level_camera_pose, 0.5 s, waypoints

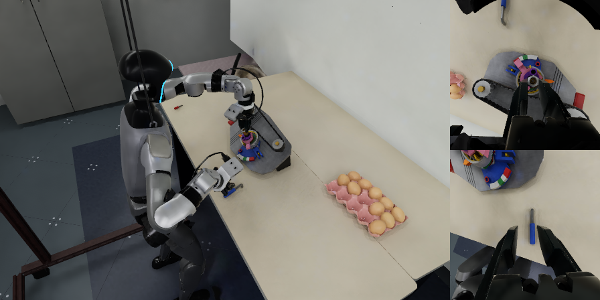R 15 794 710, 41 70 58, 61 26 -75, 30. L 71 717 903, 2 98 -17, -71 13 69, 17. Camera 863, 0 67 74, 100 0 0
R504699427541570558561526425030 L518679476502598483429513569017

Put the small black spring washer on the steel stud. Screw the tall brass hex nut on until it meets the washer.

R504699427541570558561526425031 L517680476500598482428513568031
